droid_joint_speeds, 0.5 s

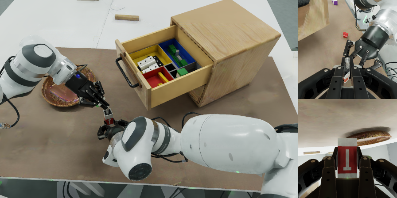R joints 42 13 13 -123 -117 155 -41, 395 185 109, 72 46 -52, -47 88 13, 32. L joints -26 -5 24 -125 -45 91 117, 415 189 208, -33 -71 -62, -94 31 15, 11. Camera -2 -3 862, 57 3 -82, 5 -100 0

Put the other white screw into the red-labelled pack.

[0.00, 0.00, 0.00, 0.00, 0.00, 0.00, 0.00, 0.76, 0.00, 0.01, 0.00, -0.04, 0.00, 0.04, 0.02, 0.98]
